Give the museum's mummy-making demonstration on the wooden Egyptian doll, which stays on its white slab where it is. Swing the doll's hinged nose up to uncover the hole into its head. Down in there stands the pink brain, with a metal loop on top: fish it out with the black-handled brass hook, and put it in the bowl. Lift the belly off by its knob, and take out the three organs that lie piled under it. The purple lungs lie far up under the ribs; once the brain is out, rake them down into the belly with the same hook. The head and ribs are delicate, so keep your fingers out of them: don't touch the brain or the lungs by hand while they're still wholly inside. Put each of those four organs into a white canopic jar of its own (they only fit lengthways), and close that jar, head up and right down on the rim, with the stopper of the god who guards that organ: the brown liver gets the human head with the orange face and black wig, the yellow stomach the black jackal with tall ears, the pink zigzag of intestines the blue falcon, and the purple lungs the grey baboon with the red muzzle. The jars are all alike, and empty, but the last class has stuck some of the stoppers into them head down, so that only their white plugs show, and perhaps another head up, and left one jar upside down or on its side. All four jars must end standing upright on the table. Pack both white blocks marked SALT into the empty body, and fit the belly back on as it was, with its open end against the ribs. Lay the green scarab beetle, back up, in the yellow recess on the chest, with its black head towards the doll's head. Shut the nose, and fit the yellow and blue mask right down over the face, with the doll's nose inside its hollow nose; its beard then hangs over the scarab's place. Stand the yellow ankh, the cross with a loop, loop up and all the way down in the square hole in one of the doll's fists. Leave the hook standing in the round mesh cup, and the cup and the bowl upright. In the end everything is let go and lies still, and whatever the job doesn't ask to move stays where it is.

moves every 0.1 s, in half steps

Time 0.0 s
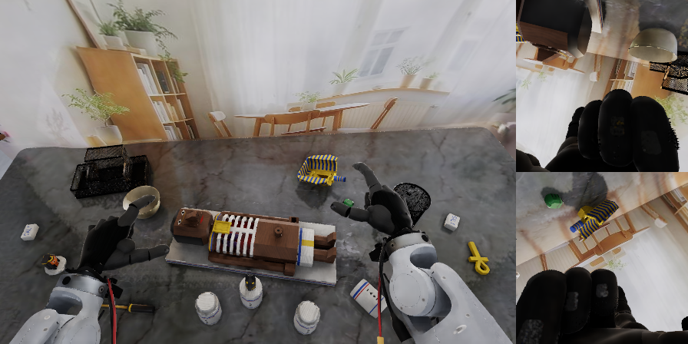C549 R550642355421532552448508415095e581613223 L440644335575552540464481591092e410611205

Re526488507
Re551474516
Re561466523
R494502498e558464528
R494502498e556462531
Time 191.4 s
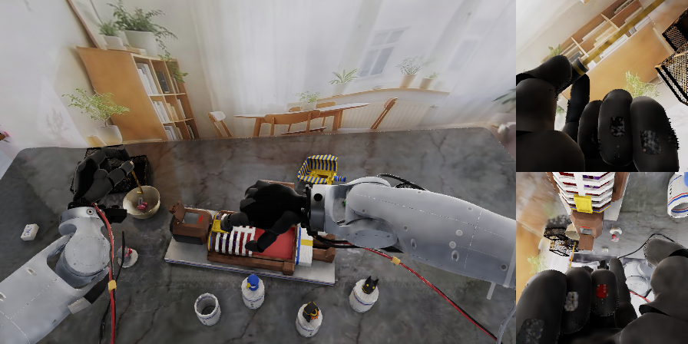C549 R489631326447579469575526439037e599576272 L421624373575491566434502575012e394601244

L499484497
hold
hold
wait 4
R512496503500502504500 L524496482497506508492
R522492507498504506500 L547492464493514515492
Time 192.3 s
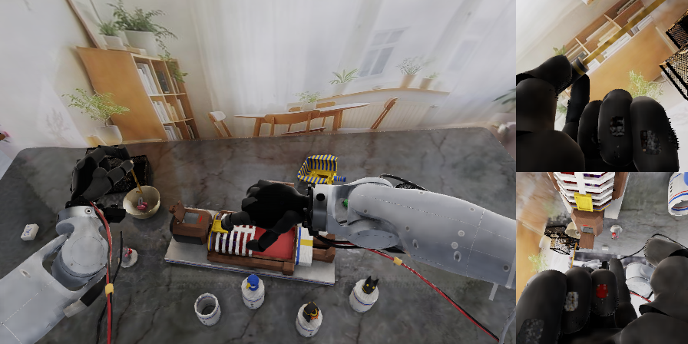C549 R490631326446578469574527438037e599576271 L423623371576493565435501576012e393601243

R531494508498506503500 L561490453489518517492
R529490507498508506500 L559490452489516517492
R527488506498508506500 L559488452491518518492
R526490505498506506500 L560490451491518518492
R527488506500506507500 L561490453491516518492
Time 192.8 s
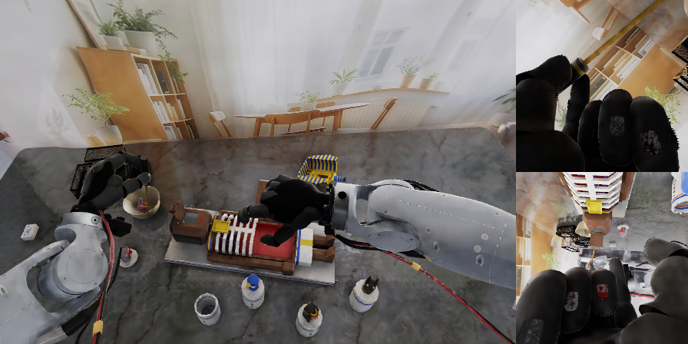C549 R498628328440575472568530433037e604574267 L438620359584514552448499585012e384593237

R529490507498506506500 L562490454489518517492
R527492506498506506500 L560490458490518515492
R527490506498506506500 L559490459491518518492
R530490505497508508500 L563492462490518520492
R527490506498506506500 L557490467492516516492
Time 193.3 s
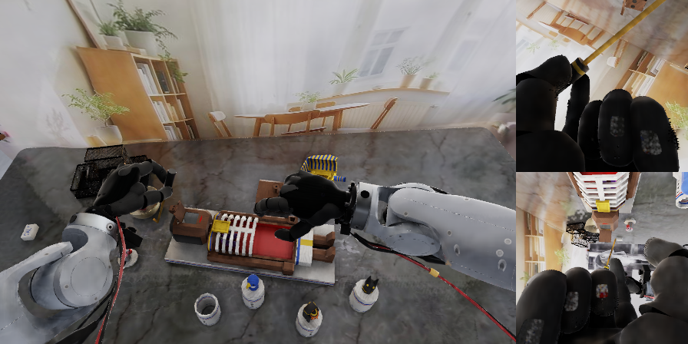C549 R504626329435571475563533430037e607573263 L452619349587532538460500592012e380588237

R527492506498506506500 L560490469490516515492
R529488507497508508500 L564492467488518519492
R529492507498508506500 L558490473492516516492
R527490506498506506500 L557490475492516516492
R529488507498506506500 L565494473491520518492
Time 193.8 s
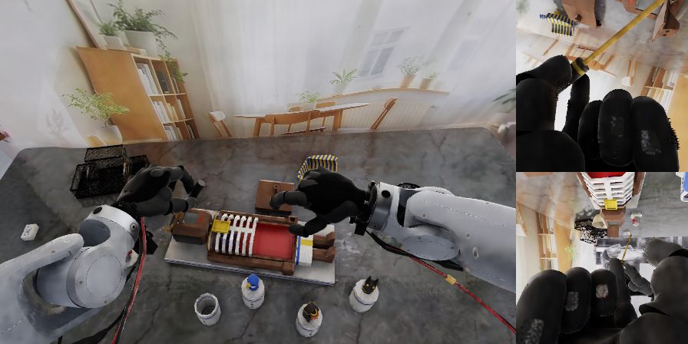C549 R512623331429567478556536425037e610571259 L468618341584550519475504597012e380586242

R526492507498506506500 L559490478493518515492
R529492507498506506500 L558492480492516516492
R532490506498508506500 L566494478490518520492
R528492508498508506500 L560492481491516513492
R527490506498506506500 L557494484493516515492
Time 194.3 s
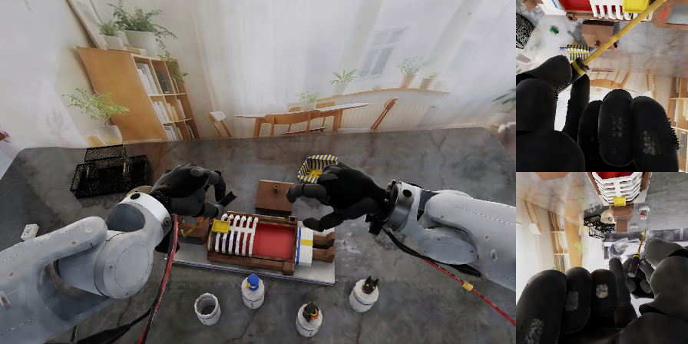C549 R519621333424562482550538422037e612570256 L482618335577564502488510599012e384586252

R532490506498506506500 L566498483490518520492
R528492508500506504500 L558494487493516515492
R526492507498508506500 L556498491493516515492e539506551
R531488508497508508500 L562510488489518521492e549506560
R527492506498506506500 L557506489490516515492
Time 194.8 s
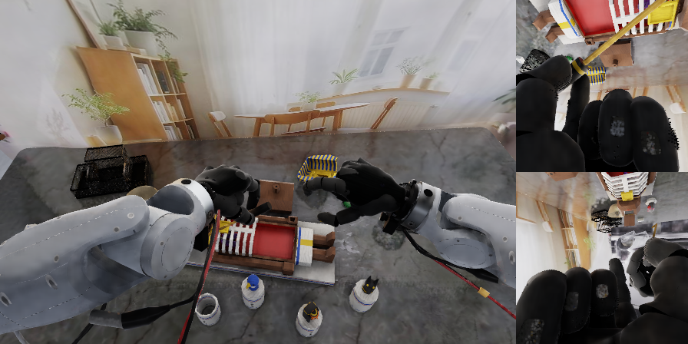C549 R526618335420558486543540419037e614568253 L497619331564575485501519598012e393587266

R526492505500506504500 L553514496493514515492
R527490506498506506500 L556530498491516518492
R527490506498506506500 L557530496491516518492
R526492507498506506500 L551538502492514516492
R526492507498506506500 L550548503492514516492
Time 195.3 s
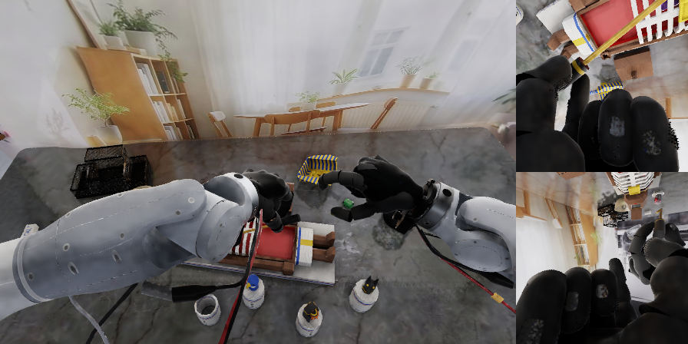C549 R532615336416553490536541416037e615567251 L510627330550582471511528595012e406586278

R529492507498506506500 L550554503492514516492
R518494505 L531534503495510511492e542510515
R518494505498506503500 L530536505495510511492e542512513
R521490504498506506500 L540548504492510512492
R526492505500506504500 L544554502491512513492
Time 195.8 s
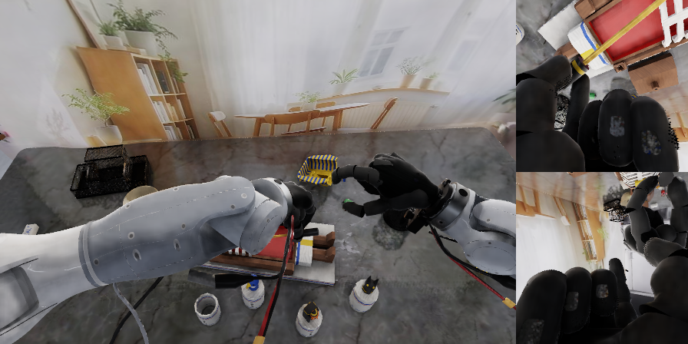C549 R538613337413549493530542414037e616566249 L520639330537584461517535592012e419588283

R518496505 L529538502495508511492
R514496504498504503500 L523530505496506510492
R512494503 L524530503496508510492
R512496503501502503500 L522528502496506507492
R512494503501502503500 L518522502497504505492
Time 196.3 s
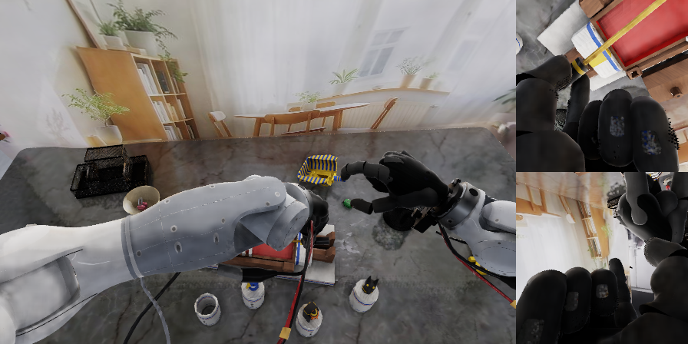C549 R542612338412547495527542413037e617565248 L526646331528585456520540589012e429588286

R511496502499502502500 L515518502497504505492
R508498503 L513514501498504503492
R506498502499502502500 L511512502500504504492
R506498502 L511512502
R506498502501502503500 L511512502498502503492
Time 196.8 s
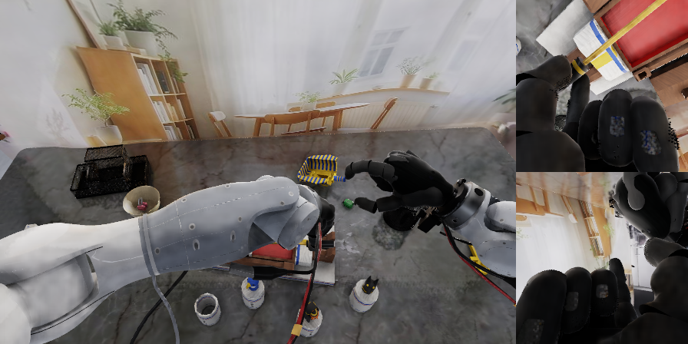C549 R543612339411546496526542413037e617565247 L529650331524585453521542588012e434588287

R506496502 L509512501498502503492
L506508502
L503502499
L502500501
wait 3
L492520502494502501492
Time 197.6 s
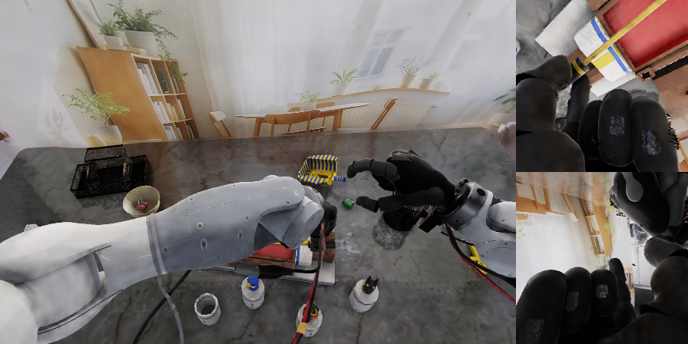C549 R544611339411546497525542413037e617565247 L530652331522585452521544587012e435588287

L483540501488502504492
L462538507493498507492
L454526509499498509492
L446520510501498510492
L446516510500498512492
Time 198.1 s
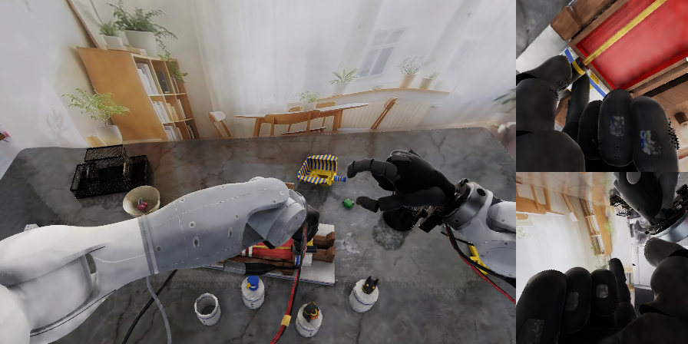C549 R544611339411546497525542413037e617565247 L520659333517584449517549586012e432588286

L445514512501498510492
L446514510502498511492
L448512507502496508492
L455508507501496506492
L455506507501496503492
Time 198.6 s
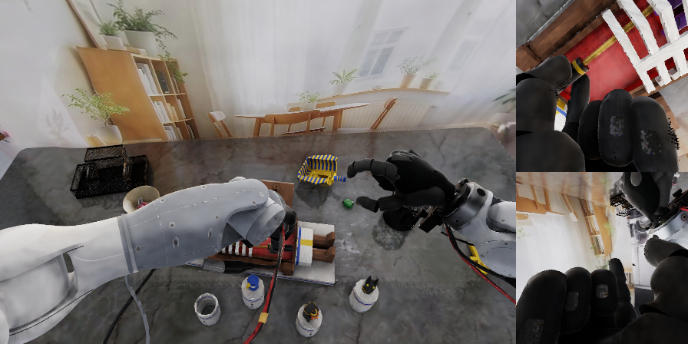C549 R544611339411546497525542413037e617565247 L507662335512586450512549587012e426587286

L459504505500494500492
L475502503499496487492
L490500501497500475492
L493500496496510483492
L494500491498520496492
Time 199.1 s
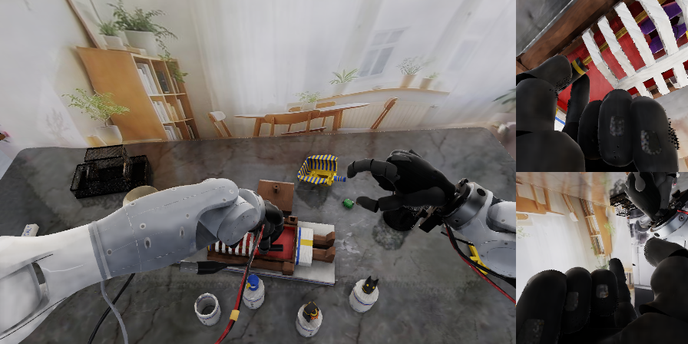C549 R544611339411546497525542413037e617565247 L503662335519583448520549585012e418588283

L499498494499526497492
L497500498500526500492
L501500487500530500492
L509498475499536497492
L513498473499538497492
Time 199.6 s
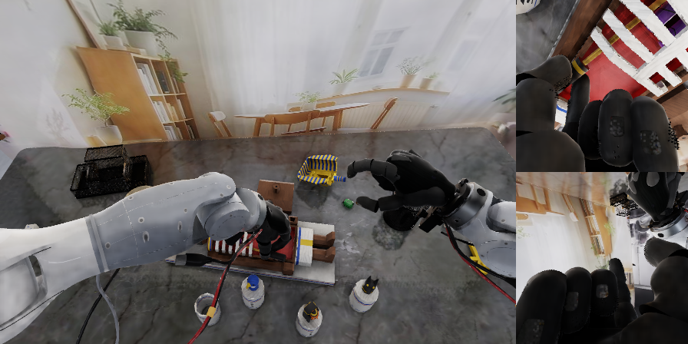C549 R544611339411546497525542413037e617565247 L505661330504582444545549575012e418586284

L511498479498538499492
L516496482498536499492
L521496485499534497492
L527496487499524497492
L531496489498512499492
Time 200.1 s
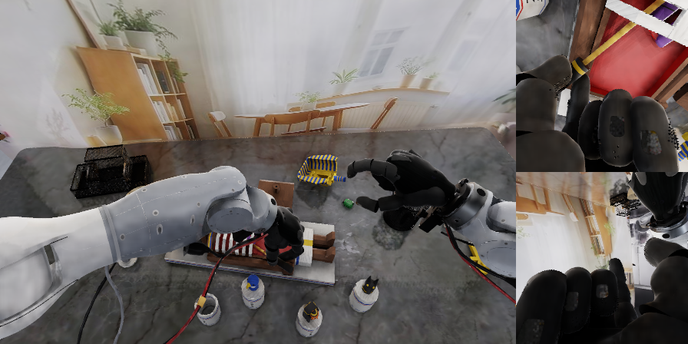C549 R544611339411546497525542413037e617565247 L509661326490582443565549559012e422584287

L533498493498506499492
L535498497498506499492
L536498499
L536496499499502497492e532508502
L514484500e508504498
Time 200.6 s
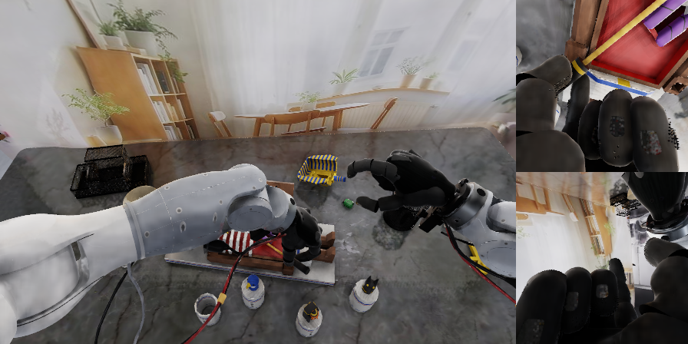C549 R544611339411546497525542413037e617565247 L518659325489581443568548555012e430585288

L496472500
L514468497
L535470497
L542476494
L524456499
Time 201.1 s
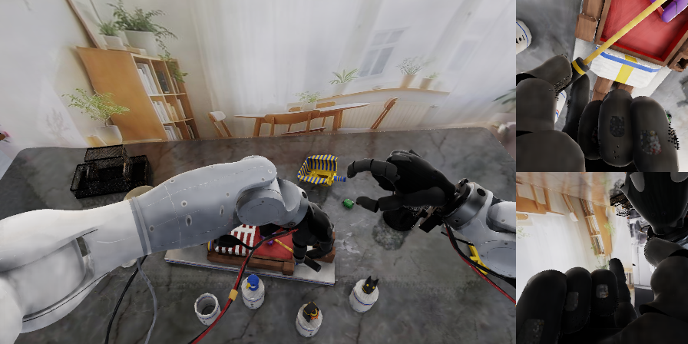C549 R544611339411546497525542413037e617565247 L523653323489581443568549555012e432584289

L512434500
L510448504
L503482502
hold
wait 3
L482478510495498497492
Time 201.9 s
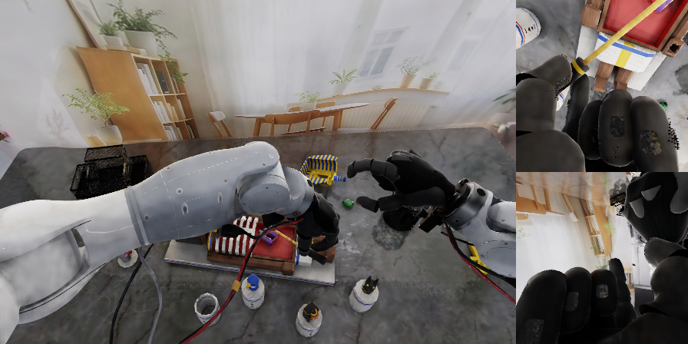C549 R544611339411546497525542413037e617565247 L524645323489581442568548555012e430581290

L463456521491494492492
L458450532493492488492
R472490496503502507500 L460450529493494488492
R444480491507502514500 L459448526490494489492
R434480484509498515500 L461450527492494490492
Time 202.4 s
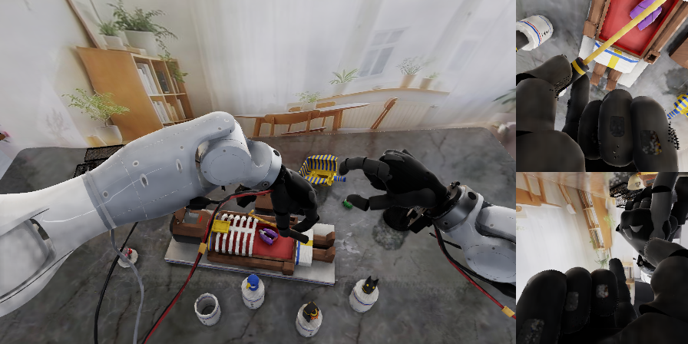C549 R538609338409540500521547414037e616566248 L514633329500576435570547554012e421578290

R436480485509500515500 L461450527494494491492
R433478486509500515500 L457448527492494490492
R434480484506498516500 L458450528493492488492
R435478487509500515500 L459450531492492490492
R435478487509502515500 L458450528492494490492
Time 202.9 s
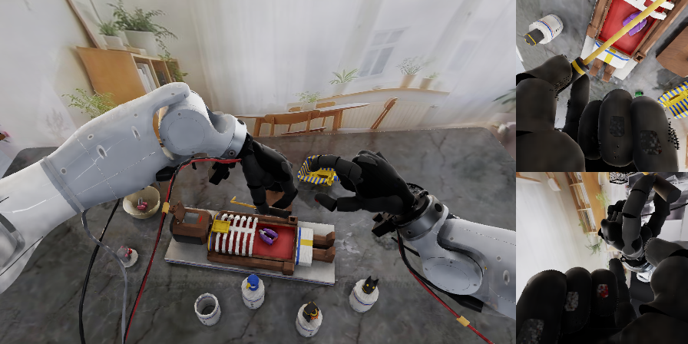C549 R523603336404528505512556418037e613572251 L504621334510569429571545554012e414574289

R437480483507500514500 L463454528494494491492
R460488489504498509500 L476472518496496495492
R469490492505498508500 L481476514496496495492
R470488495505500508500 L480476513496496495492
R468490494503500507500 L478476517498496496492
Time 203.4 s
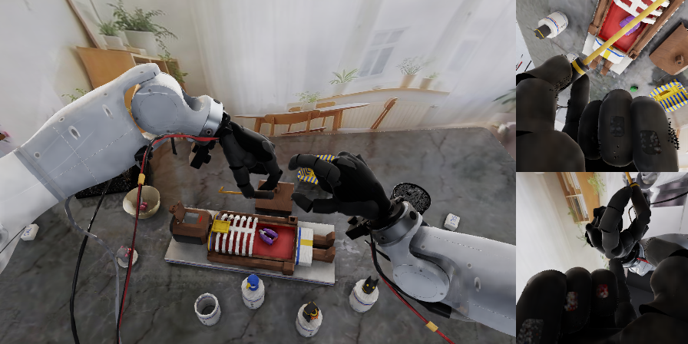C549 R514600334402520506508560420037e611576254 L498614338515566426571544554012e411572289

R474490493504500505500 L485480512498498496492
R480492494504500505500 L487484509498498496492
R482494495 L487486509
R482494495502500504500 L489486510499498497492
R482494495 L492486509
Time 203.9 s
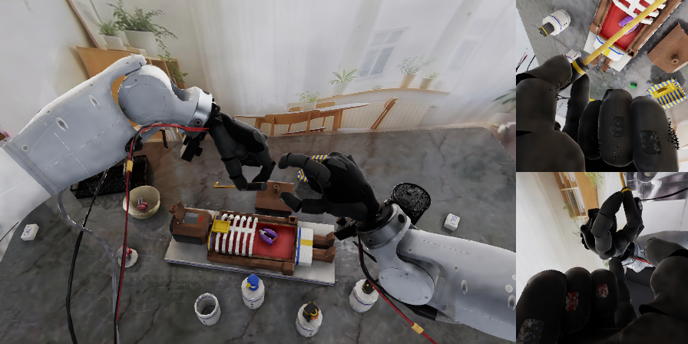C549 R509599333402516507505562422037e609578255 L495610340518563425572543554012e410571289

R482494495502498504500 L490486508498498496492
R486496496 L491488506
R494498498 L494494506
L499496502
hold
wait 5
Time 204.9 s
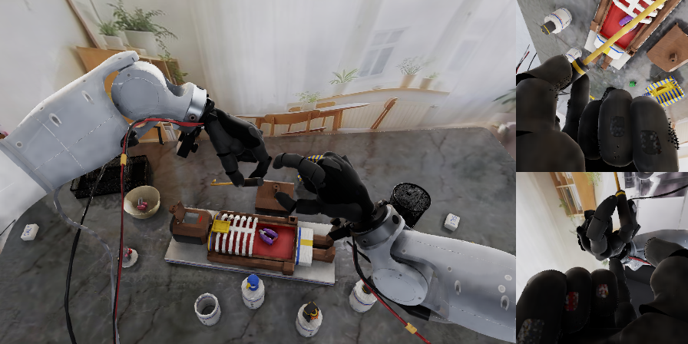C549 R507598333401515506505563422037e607580257 L494608341520562424572543554012e409570288

R481508504507498497500
R467516510509496494500
R466516512509494494500
R481510507505496496500
R486508507
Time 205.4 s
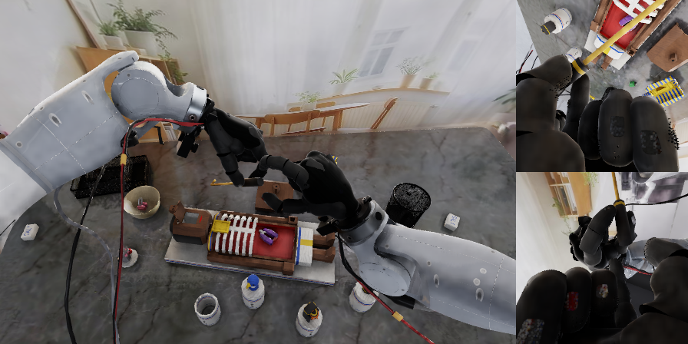C549 R501601335402518504509567427037e604583260 L494608341520562424572543554012e409570288

R484510506
R482512505
R485510505
R488510504
R488510504
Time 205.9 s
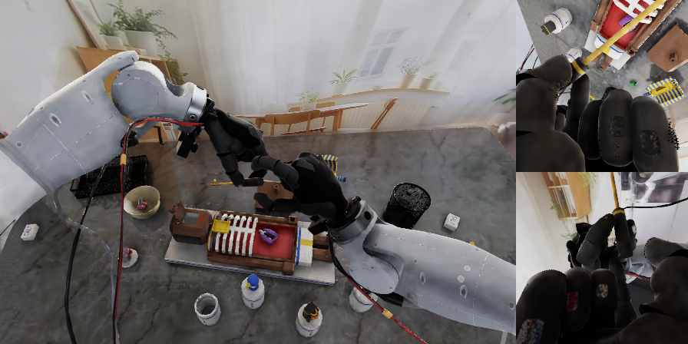C549 R498602336402518504509567427037e601585262 L494608341520562424572543554012e409570288

R489510502
R489508502
R494506501498500499462
R497504501498500499462
R500504500498500499491
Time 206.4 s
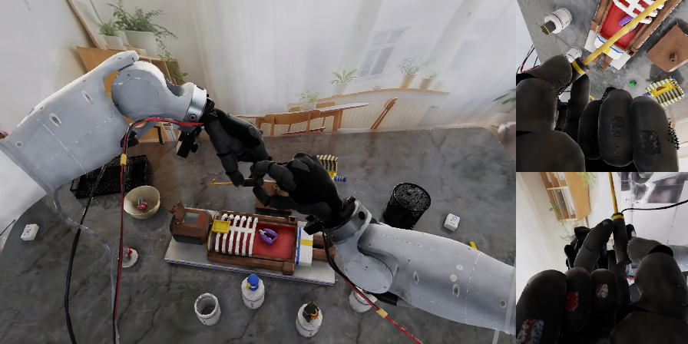C549 R496603336402518504509567426012e599585263 L494608341520562424572543554012e409570288

R500504500498500499491
R500504500498500499491
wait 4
L502500501500500500524
L500500500500500500524
L500500500500500500515
R500494500
R500494500
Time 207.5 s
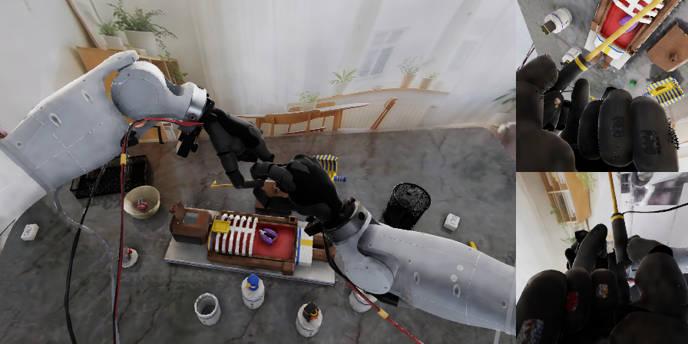C549 R496604336402519504510566426012e600585263 L494608341520562424572543554030e409570289

R500496500
R499496502
L486494517
L476488530
L476486534
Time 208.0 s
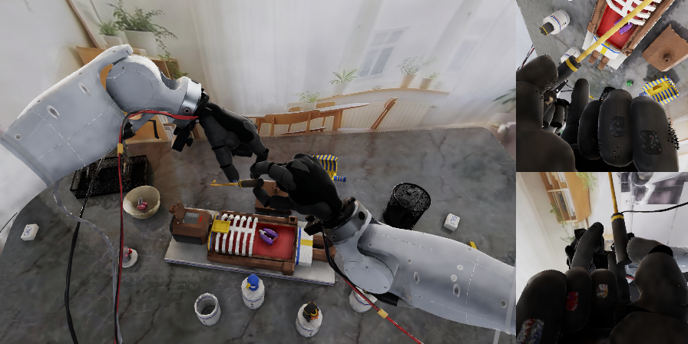C549 R496604336402519504510567426012e600585263 L491607344520562424572543554030e410569289

L487490520
L490492515
L489492514
L488492516
L489494514
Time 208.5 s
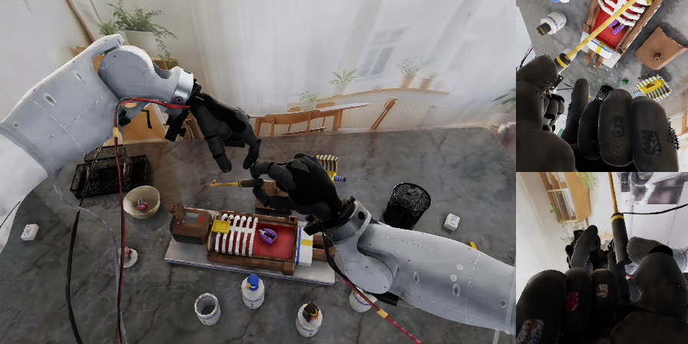C549 R496604336402519504510567426012e600585263 L488605348520562424572543554030e412567291

L491494513
L492494512
L492494512
L494496510
L497496505
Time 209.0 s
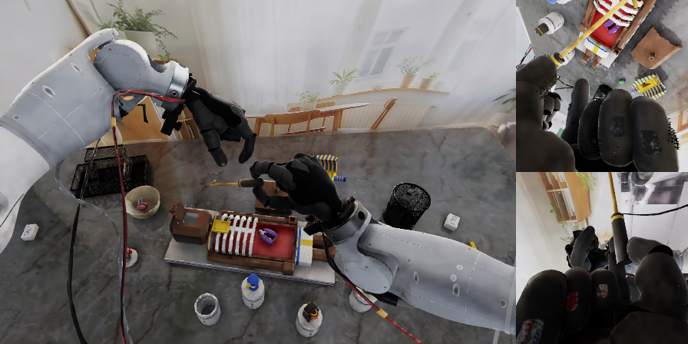C549 R496604337402519504510567426012e600585263 L486604351520562424572543554030e414566292

hold
hold
hold
R529500511492506497491
R557500522483512494491
R568498524480512490491
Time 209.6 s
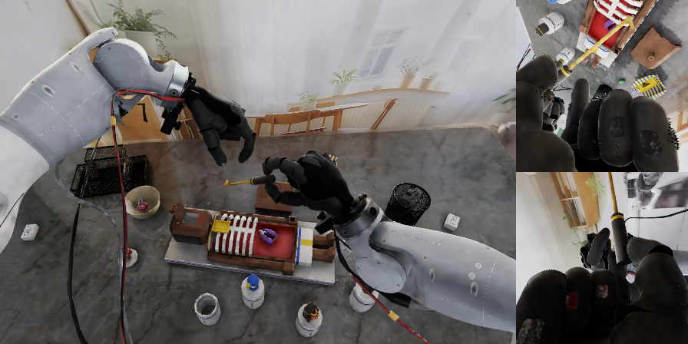C549 R503604340403522507508559420012e604582261 L485604351520562424572543554030e414566292

R567496521482512491491
R569494523481512493491
R566498523479512492491
R566496523481510493491 L506518499508498503500
R566494523481510493491 L512538496517498506500
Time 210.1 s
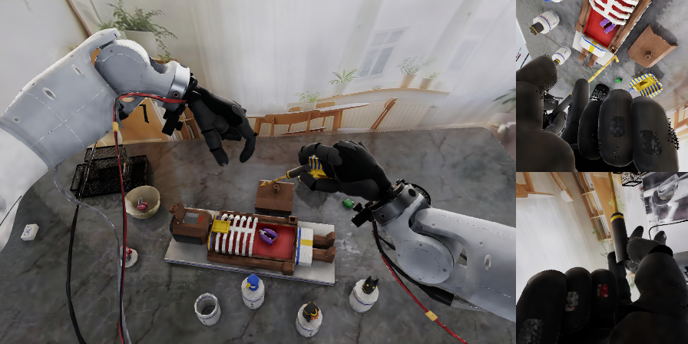C549 R520604346405530512502542409012e612573254 L486606352520566428571541557030e413567291

R568496524482512491491 L515546488516500508500
R566494523482512491491 L518546487515500507500
R568496524480512490491 L516546489517498506500
R565494525482512491491 L515546488517498506500
R567494526482512491491 L516546486517500506506
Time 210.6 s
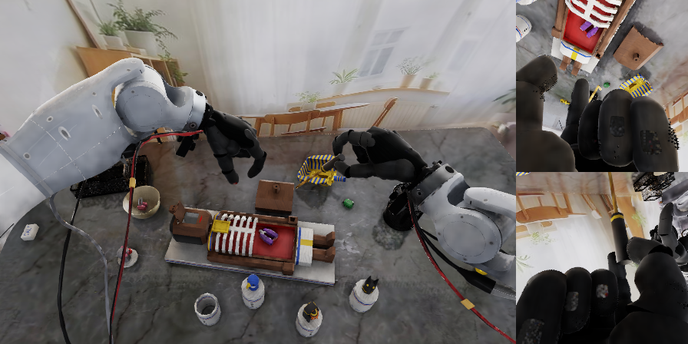C549 R537605352410540515495524403012e616565248 L490617350516579441567535565032e408571288

R569496525479512492491 L518546487516500508506
R568494527481512493491 L515546488515498507500
R570494528482514491491 L515546488516498505500
R570494528480514490491 L515548488517500506500
R570494528482512491491 L516548486516500508500
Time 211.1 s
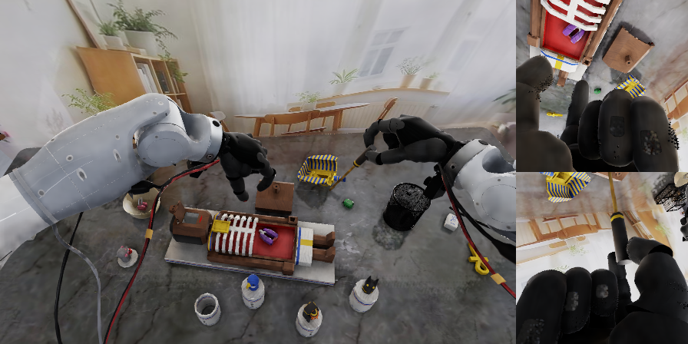C549 R553605358415550515486506401012e618560246 L494628349512588455563528572035e407576285

R570494528482512491491 L516546486516498508505
R572496529480514490491 L518548487516498508505
R569494530482514491491 L516548486515500507500
R569496530481512493491 L519548486516500505500
R569502530481512493491 L518548487517500506500
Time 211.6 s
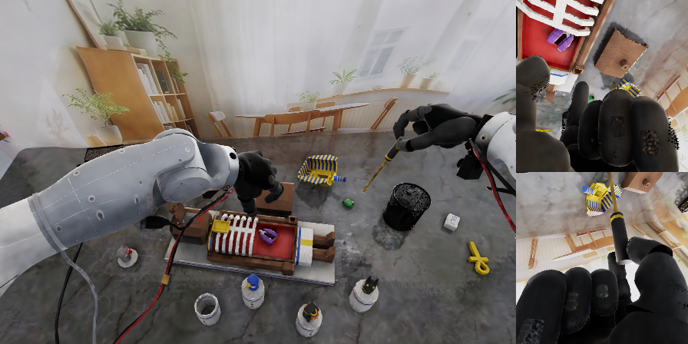C549 R569605364420558513476490403012e618558247 L497638348507595469560521577039e407580283

R569502530482514491491 L520548484515500507500
R567504529481514493491 L519546486515500507500
R564506529481512493491 L519546486516500508500
R563508528483512494491 L517544485515498507500
R542504520490508496491 L513532487508500503500
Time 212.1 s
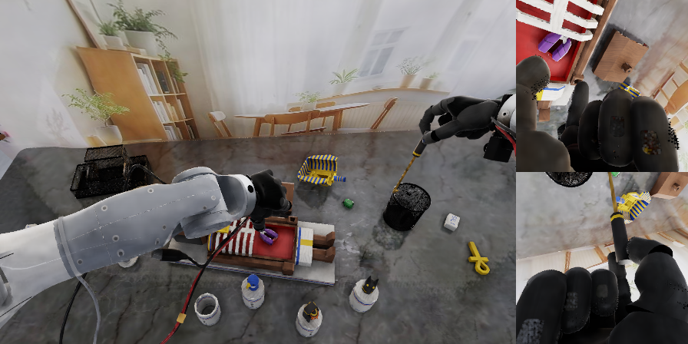C549 R586608371426566510464474410012e616558253 L502649346501599485558512581039e410585281

R532502516492506495491 L509526489506500502500
R532506513490506494491 L508524495510500504500
R531504515490506496491 L508526491507500504500
R527508510492506497491 L507522493505500503500
R522506510495504497491 L503518495
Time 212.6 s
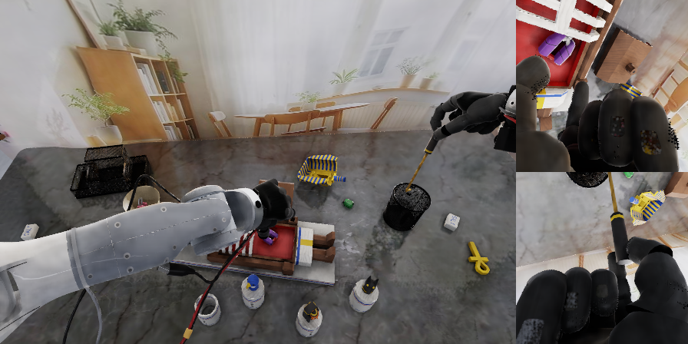C549 R593609374428569509459469414012e614558258 L504653345499600492557508582039e412588280

R517506506495504497491 L503514495503500502500
R516506505 L502512497
R514506504495502497491 L503514495503500502500
R517508504495502497491 L502514497
R513504506497502498491 L503514495503500502500
